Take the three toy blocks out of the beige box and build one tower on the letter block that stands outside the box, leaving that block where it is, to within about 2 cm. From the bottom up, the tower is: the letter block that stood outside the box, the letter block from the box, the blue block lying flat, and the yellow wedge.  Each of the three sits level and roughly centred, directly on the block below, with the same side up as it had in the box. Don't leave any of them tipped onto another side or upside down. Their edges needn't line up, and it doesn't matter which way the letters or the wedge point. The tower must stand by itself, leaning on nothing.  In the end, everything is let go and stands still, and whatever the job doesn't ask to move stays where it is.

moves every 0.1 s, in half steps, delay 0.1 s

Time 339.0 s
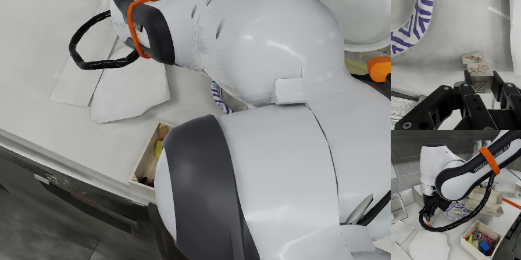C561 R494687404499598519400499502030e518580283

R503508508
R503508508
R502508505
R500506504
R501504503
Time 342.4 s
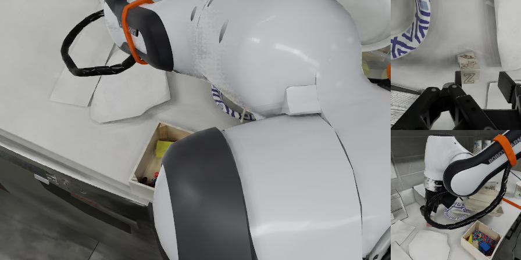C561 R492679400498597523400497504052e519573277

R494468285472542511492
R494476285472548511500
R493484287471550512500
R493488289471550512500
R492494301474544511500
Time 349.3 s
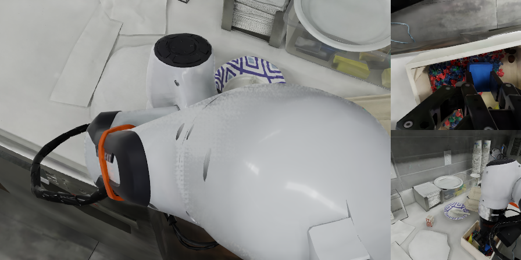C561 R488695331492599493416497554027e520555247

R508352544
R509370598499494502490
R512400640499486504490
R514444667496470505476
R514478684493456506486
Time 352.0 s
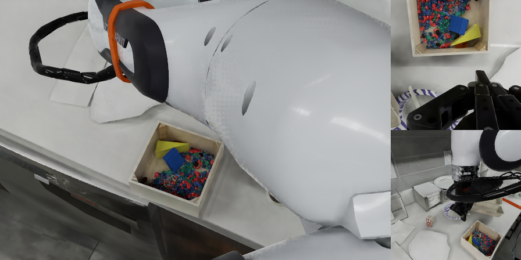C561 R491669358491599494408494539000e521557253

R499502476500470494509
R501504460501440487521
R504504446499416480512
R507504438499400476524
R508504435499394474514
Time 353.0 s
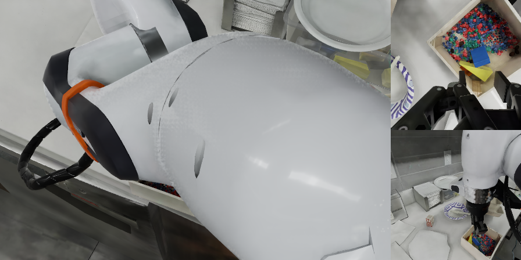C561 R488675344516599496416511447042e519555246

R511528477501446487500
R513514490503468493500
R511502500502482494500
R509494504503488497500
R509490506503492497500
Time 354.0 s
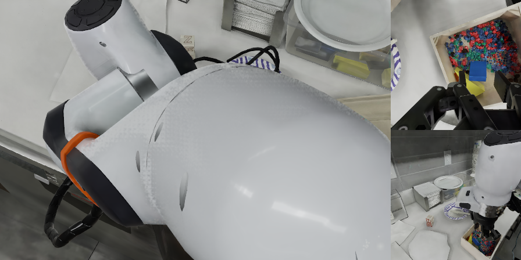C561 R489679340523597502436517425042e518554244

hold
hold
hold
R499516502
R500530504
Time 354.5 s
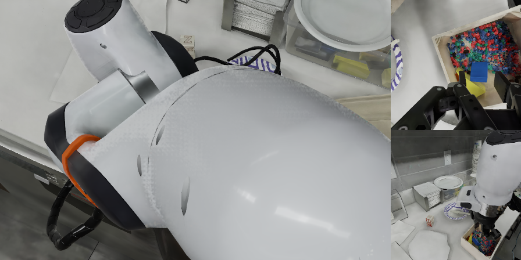C561 R490679340523597503437517424042e518554243

R499552502
R499572504498500499500
R497574503
R496568505
R495558507
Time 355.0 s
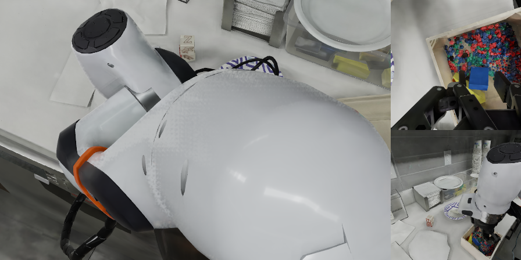C561 R490686339523597504439518423042e518555246

R494550509
R497544507
R498540506
R498532506
R500522506
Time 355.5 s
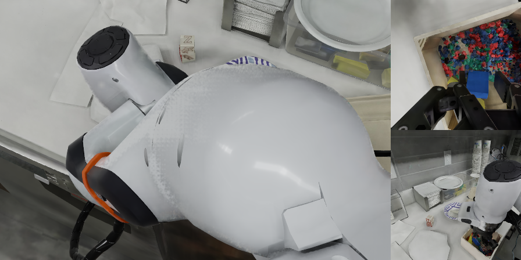C561 R490693339523597503439517422042e518557251

R499516508
R499512508
R499512508
R499512508
R499512508
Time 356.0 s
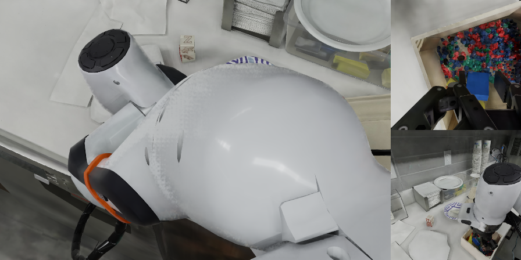C561 R490694339523597503439517423042e517557252

R497508507
R495504507
R493500506
R495498502
hold
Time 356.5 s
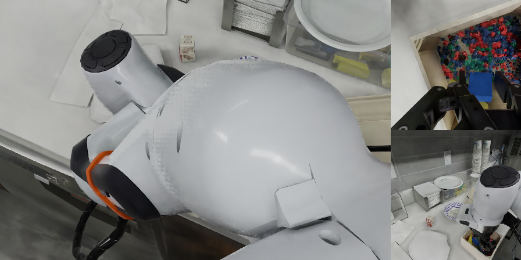C561 R490696339523597503437517424042e517558254

hold
hold
R503498497
R503498497
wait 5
R503498497498500499460
R501498498500500500460
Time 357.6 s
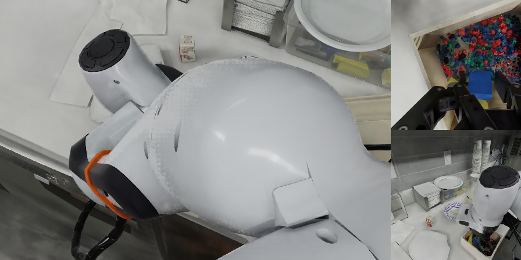C561 R490696340523597503437517424041e517558254

R501498498500498500461
R500498500500498500471
R500498500500498500474
R500498500500498500474
R500498500500498500474
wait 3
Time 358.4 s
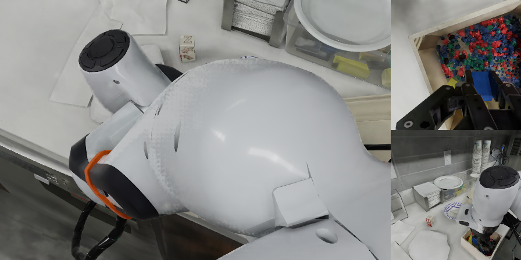C561 R490696340523597503438517424026e517558254

hold
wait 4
R501488496
R503478493
R504454489
R506434485
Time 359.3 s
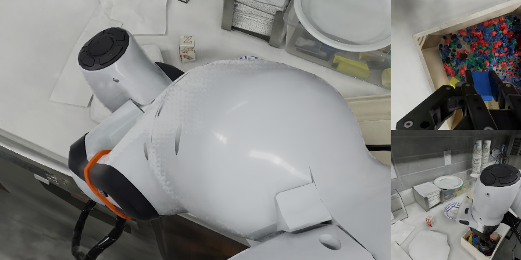C561 R490694340524597503438518423026e517557252

R503400493
R501374503500500506490
R495376545503490520490
R492388585504480534490
R495436623507468548490
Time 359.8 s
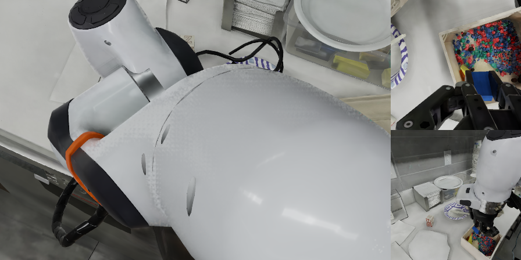C561 R490675343520598506441517421026e519554243

R497480649508460557490
R498530665511456565490
R494566674513454565490
R495602661512460558490
R494622648513466550490
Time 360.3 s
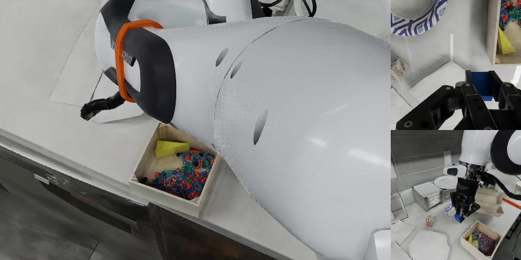C561 R490669364482598511461502408026e523556250

R490624614510478536490
R488616586508488523490
R490588558506496513490
R489562539505502509490
R493536528504504506490
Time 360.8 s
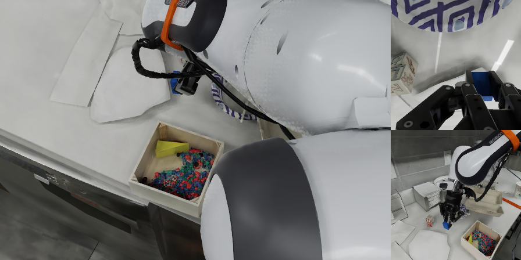C561 R490687377464593509474499403026e526567270

R498520523504506506490
R502514522504506506490
R502512522505506504490
R505514521505506504490
R503516519503506503490
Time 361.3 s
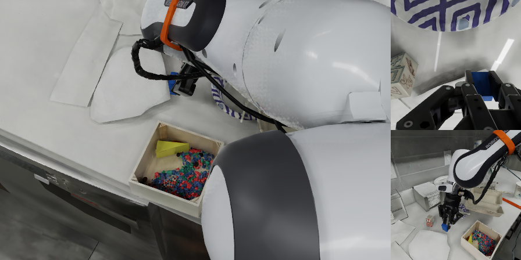C561 R489689379463592509475500403026e527569272

R502516516503504503490
R502514512
R501508509
R499502504
hold
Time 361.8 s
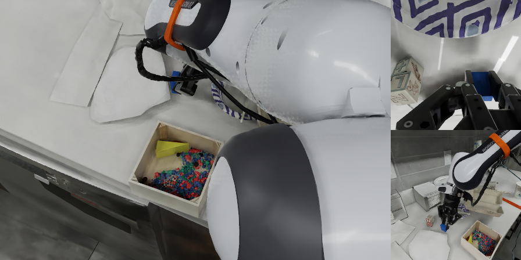C561 R489692381462592512472501404026e527570274

R498496499
R501496498
R501498496
R501498496
R501498496
R501498496
R501498496
R501498496
R501508496
R501518496
R501524496
R501532496
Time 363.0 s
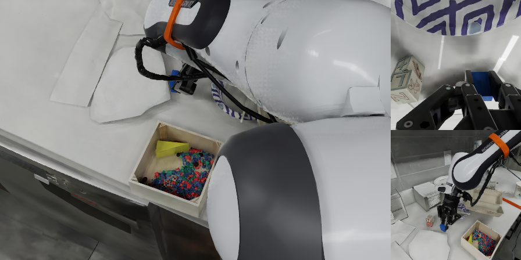C561 R489692381462592512473501404026e527570274

R501532498
R501532498
R500524500
R500516500
R500510500
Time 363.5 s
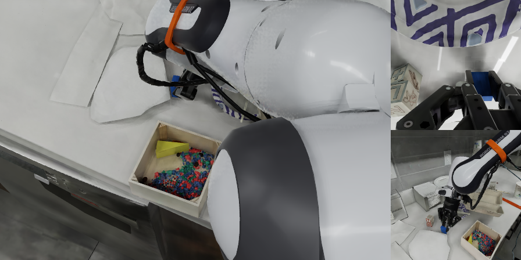C561 R489696381462592511473500404026e528572276

R498508499
R498508499
R498508499
R498508499
R498506499
hold
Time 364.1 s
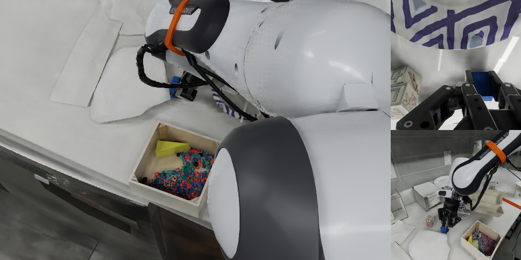C561 R489697381462592512473501404026e528572276

hold
hold
hold
R500498500500500500524
R500498500500500500524
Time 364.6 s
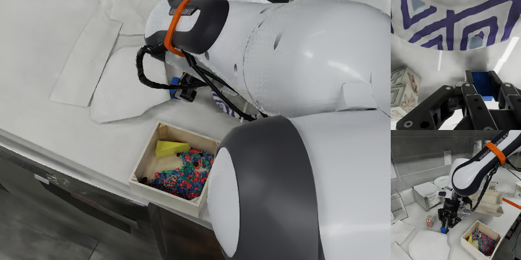C561 R489697381462592512473501404026e528572276

R500498500500500500524
R500498500500500500517
R500498500500500500507
hold
hold
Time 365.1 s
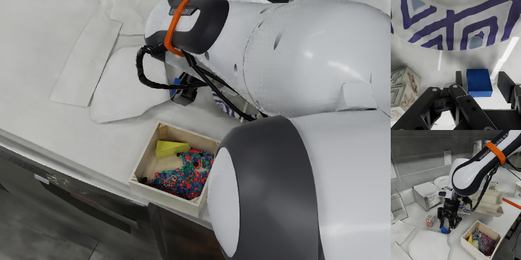C561 R489697381462592512473501404050e528572276

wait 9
R500488500
R500478500
R500468500494500483500
R501464498489500463500
R498464495483498444500
R495466496479500434500
R497472497478500429500
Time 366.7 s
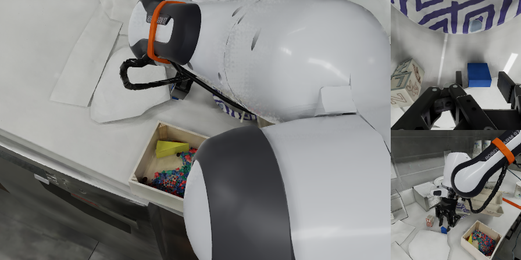C561 R489692381477597508475502403050e522571275

R507476503480502425500
R513484510481504424500
R514492518481504422500
R512498524482504420500
R507502531482504420500
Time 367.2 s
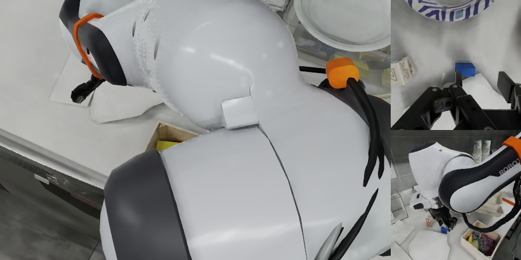C561 R487687378516599496478500402050e510573275

R501506535485504419500
R498510538485502417500
R498518538490502427500
R499524536494502438500
R502518533502504458500
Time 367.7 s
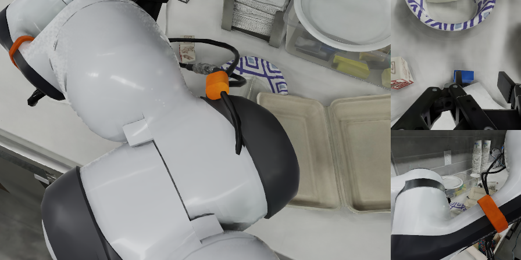C561 R485688378559579484480495402050e493595285

R508508529505504472500
R509494525507504483500
R512484520505504487500
R512482513505504487500
R512486509504504489500
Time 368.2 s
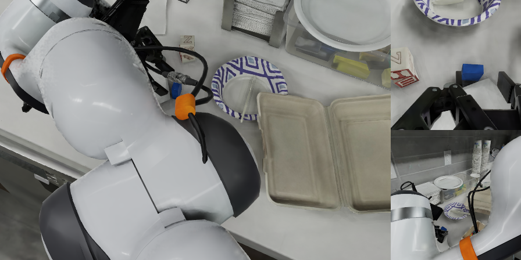C561 R485691381567572483479497402050e488609289

R509494510504502491500
R504498506503500493500
hold
hold
hold
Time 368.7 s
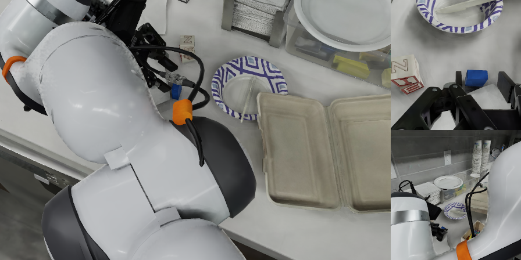C561 R486690382570569484478499402050e487612289

hold
hold
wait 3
R503508497499504502495
R508518497499506502495
R510526497499506502494
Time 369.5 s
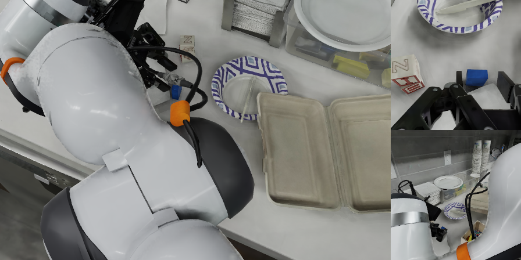C561 R486689382571569484478500402049e487612289

R510534497499506502500
R505536498
R503536499
R497528501
R497520503
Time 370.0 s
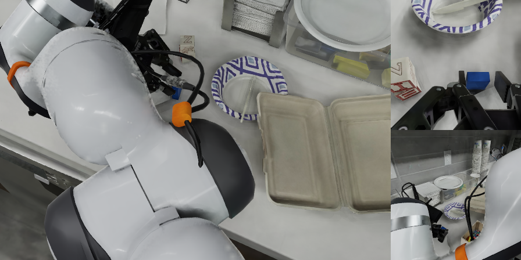C561 R488693381572567482476500403043e487614290

R494514504502500507500
R493512506502500507500
R493512506502500507500
R493512506502500507500
R494512504502500507500
R497510503
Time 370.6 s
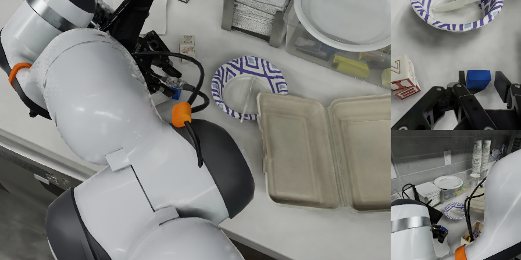C561 R488694382571568482476500403043e487614290

R498508499
R499504497
R500502496
hold
hold
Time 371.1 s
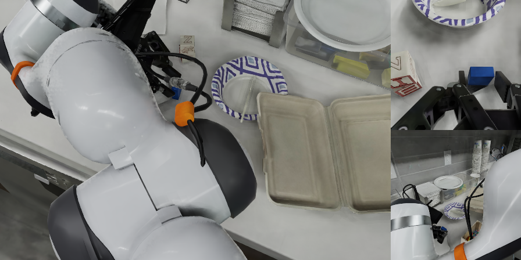C561 R488696382570570482475500403043e488614290

R501496498
R501496498
R501494498
R501494498
R501496498
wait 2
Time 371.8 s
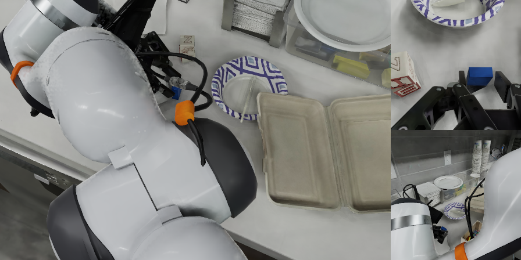C561 R488695382570570482475500403043e488614290

hold
hold
hold
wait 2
R499500502500500500460
R499500502500500500460
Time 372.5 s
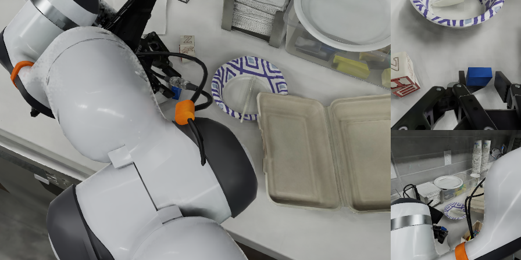C561 R488695382570570482475499403042e488613290

R499500502500500500460
R499500502500500500470
R499500502500500500474
R499500502500500500474
R499500502500500500474
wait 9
R500490500
R500478500
R501454503505504510490
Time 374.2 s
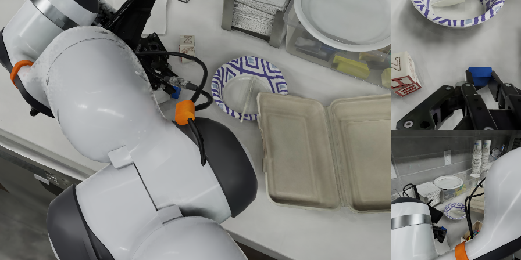C561 R487695382569570482475500403026e488612290

R504434501511506521490
R505422504520512542490
R506420500529516558490
R512426492533520569490
R515432482534520573490
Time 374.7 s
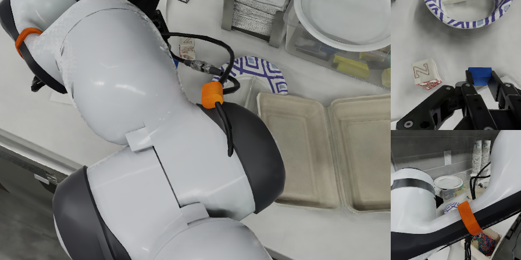C561 R486685389553584489470507405026e494600288

R517446474534520573490
R515456472532520571490
R515468474532518571490
R516474481535516570490
R520480488535516570490
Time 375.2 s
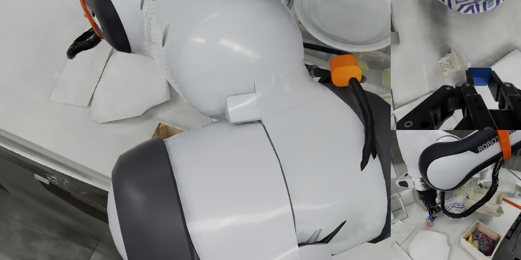C561 R488674395507599508453510412026e512576278

R525482497536516568490
R528488505536516566490
R532494512539516565490
R532514517538516562490
R534530522538516558490
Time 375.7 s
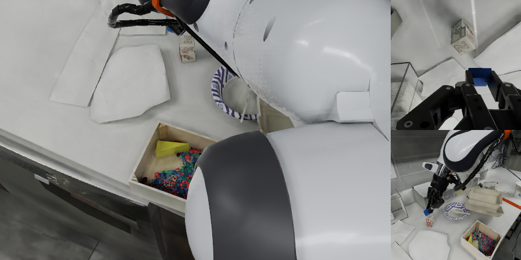C561 R491670402463587532439503421026e525569273

R527540513527510536490
R519548507515504517490
R506538500507500503490
R494522498
R492510499
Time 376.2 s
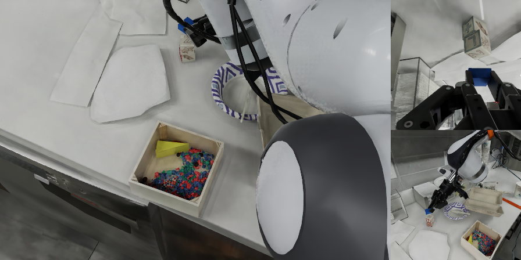C561 R496675404448572545434498425026e535572275

R498504499
R503506499
R503508497
R503508497
R502508494
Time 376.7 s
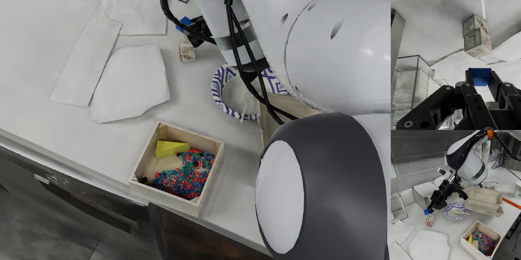C561 R495676405448572546434500425026e535572275

R500506494
R500502496
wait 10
R501510498
R499522497
R499530497
